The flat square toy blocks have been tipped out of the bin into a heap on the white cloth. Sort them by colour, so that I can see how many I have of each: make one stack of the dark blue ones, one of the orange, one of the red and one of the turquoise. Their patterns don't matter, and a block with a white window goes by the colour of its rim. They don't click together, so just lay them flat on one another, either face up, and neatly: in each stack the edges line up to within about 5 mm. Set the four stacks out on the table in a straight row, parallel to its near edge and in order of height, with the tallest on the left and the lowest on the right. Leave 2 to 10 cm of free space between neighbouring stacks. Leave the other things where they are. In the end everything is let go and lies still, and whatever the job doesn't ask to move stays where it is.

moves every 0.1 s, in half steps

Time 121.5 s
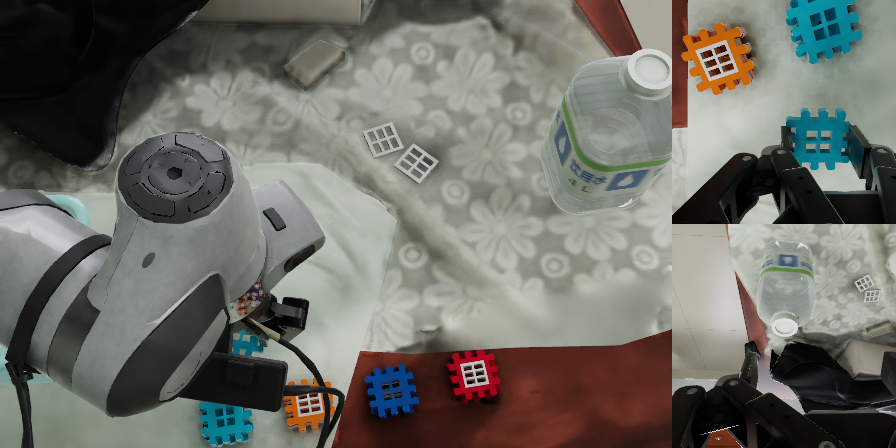C567 R572620323493588546402503479088e585576173 L476701305501600500401501514043e435553235

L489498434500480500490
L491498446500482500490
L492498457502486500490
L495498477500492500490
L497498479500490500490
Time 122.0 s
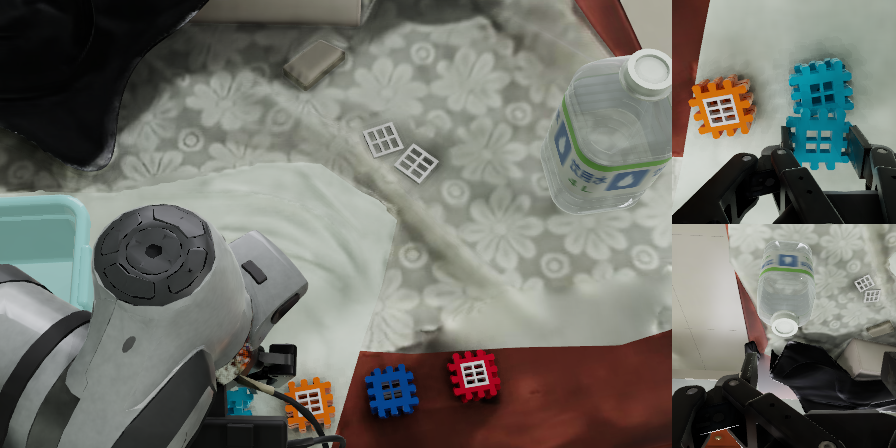C567 R572620323493588546402503479088e585576173 L474701295500600501400500502043e436551226

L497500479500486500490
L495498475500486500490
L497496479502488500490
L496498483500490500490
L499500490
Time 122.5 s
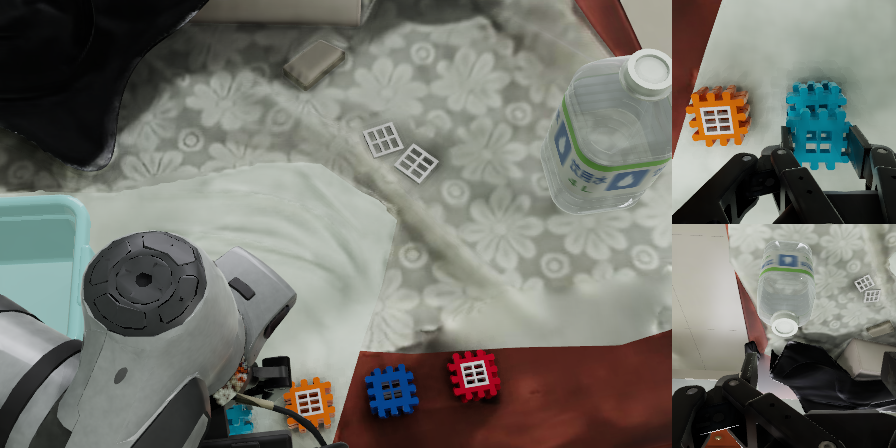C567 R572620323493588546402503479088e585576173 L473701290500600501400500490043e436550222

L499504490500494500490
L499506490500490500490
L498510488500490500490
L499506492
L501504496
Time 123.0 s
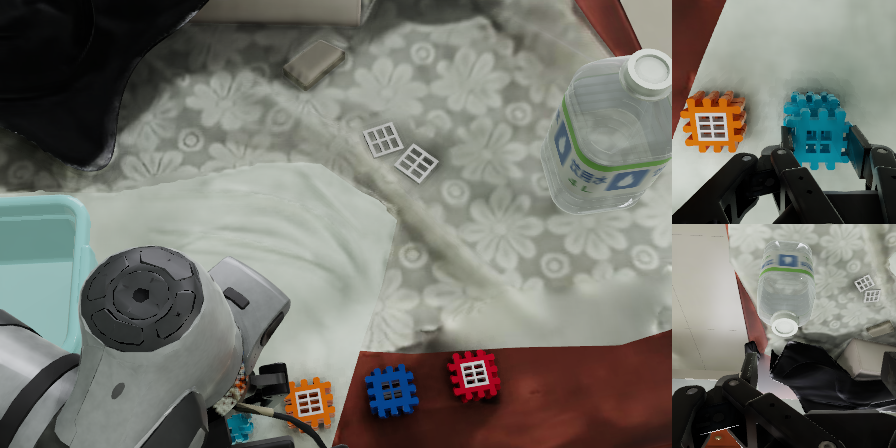C567 R572620323493588546402503479088e585576173 L473702288500600500401500484043e436550223

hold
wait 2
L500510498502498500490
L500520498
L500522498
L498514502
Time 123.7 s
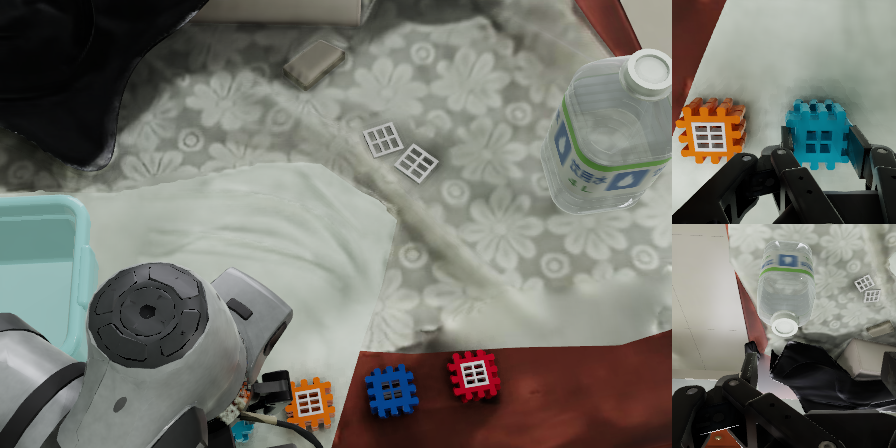C567 R572620323493588546402503479088e585576173 L473706287500600501401500483043e436551226

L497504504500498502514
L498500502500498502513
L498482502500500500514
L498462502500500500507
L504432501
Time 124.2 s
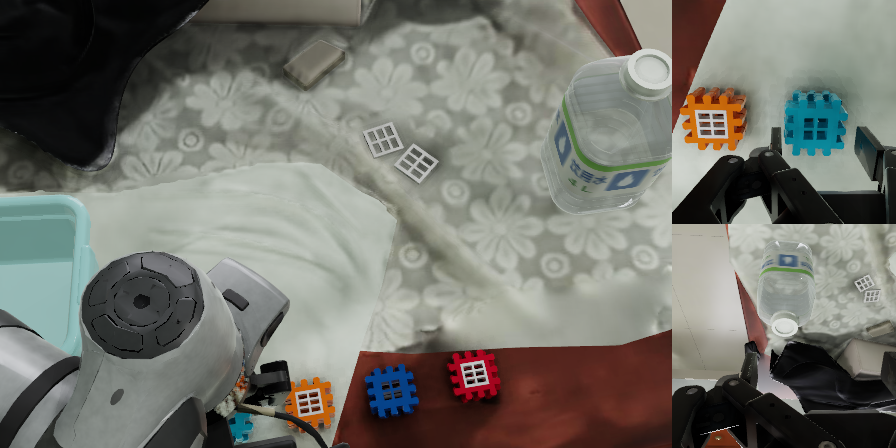C567 R572620323493588546402503479088e585576173 L473701288500600502402500482056e436550222

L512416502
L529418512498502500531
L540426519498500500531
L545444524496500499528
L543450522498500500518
